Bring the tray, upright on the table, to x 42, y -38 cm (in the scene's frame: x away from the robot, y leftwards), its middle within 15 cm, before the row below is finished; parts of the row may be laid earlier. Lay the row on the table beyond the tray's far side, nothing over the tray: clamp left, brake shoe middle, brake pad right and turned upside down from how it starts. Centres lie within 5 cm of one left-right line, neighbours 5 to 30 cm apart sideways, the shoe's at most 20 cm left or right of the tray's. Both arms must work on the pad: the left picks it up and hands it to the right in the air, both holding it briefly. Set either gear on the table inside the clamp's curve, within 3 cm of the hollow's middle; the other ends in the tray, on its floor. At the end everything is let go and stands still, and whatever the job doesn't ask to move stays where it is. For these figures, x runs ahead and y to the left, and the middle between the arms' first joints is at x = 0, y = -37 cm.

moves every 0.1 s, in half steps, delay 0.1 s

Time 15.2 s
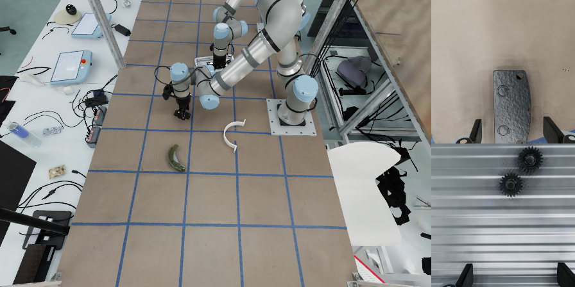C560 R515749517500600501598500519088 L468746438500600500528500596068

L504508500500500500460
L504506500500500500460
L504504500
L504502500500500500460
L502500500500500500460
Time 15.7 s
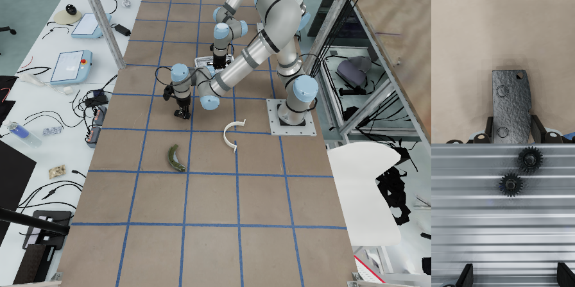C560 R515749517500600501598500519088 L469747438500600500528500596042

L502498500500500500460
L504494500500500498460
L502450500500500498460
L502406500
L509378524
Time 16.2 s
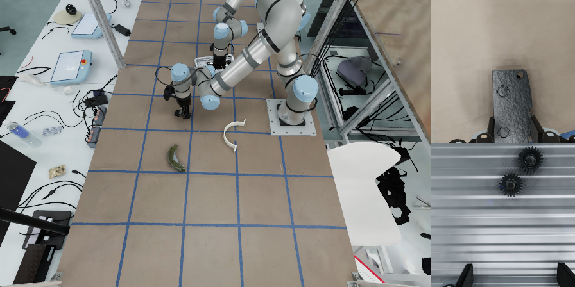C560 R515749517500600501598500519088 L469746438500600500528500596040

L517364550
L517394548
L513426540
L509456524
L504474514
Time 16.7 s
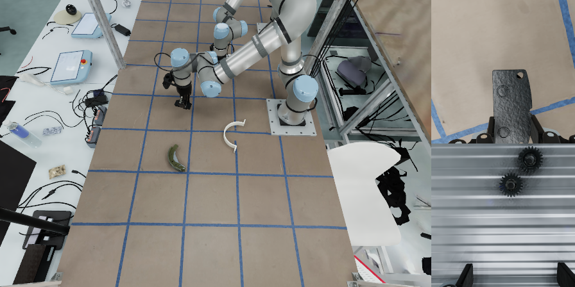C560 R515749517500600501598500519088 L471730443501600500528500596040

L500484506
L500490504
L500492502
L500496500
hold
